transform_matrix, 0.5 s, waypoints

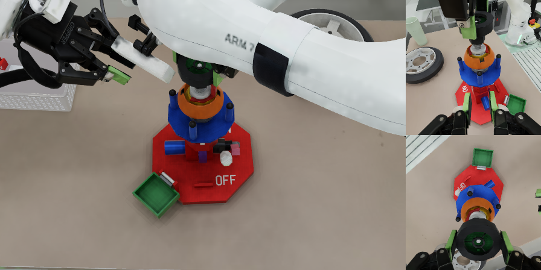R 393 10 309, 0 0 -100, 58 82 0, 63. L 425 127 258, -22 -84 -50, -97 26 0, 26. Camera -13 -8 861, 47 2 -88, 2 -100 -1
right matrix: -0.818 0.575 -0.001 0.393 0.575 0.818 0.005 0.010 0.004 0.003 -1.000 0.309; gripper: 0.063
left matrix: -0.128 -0.966 -0.223 0.425 -0.483 0.257 -0.837 0.127 0.866 0.000 -0.499 0.258; gripper: 0.026

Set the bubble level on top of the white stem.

right matrix: -0.818 0.575 0.000 0.393 0.575 0.818 0.006 0.010 0.003 0.005 -1.000 0.296; gripper: 0.023
left matrix: -0.129 -0.966 -0.223 0.425 -0.482 0.257 -0.837 0.127 0.866 0.000 -0.499 0.258
